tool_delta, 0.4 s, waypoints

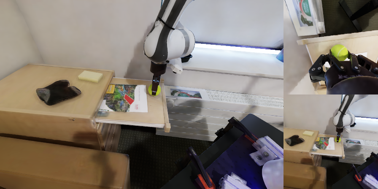R 95 415 545, 0 100 0, -20 0 -98, 61. Camera 407, 4 64 77, 100 -6 0

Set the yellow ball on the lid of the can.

R503497469500500505459
